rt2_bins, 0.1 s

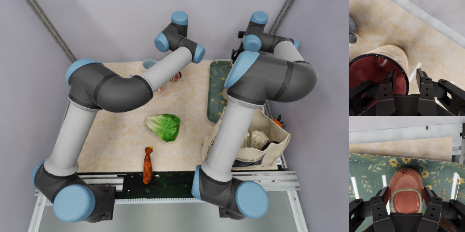R 749 -447 76, -1 0 -100, -8 -100 0, 56. L 737 -79 95, 0 0 -100, 51 -86 0, 34. Camera -7 -45 909, 44 0 -90, -2 -100 -1

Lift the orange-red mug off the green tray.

0 127 130 138 128 128 128 209 128 128 135 128 128 128 32
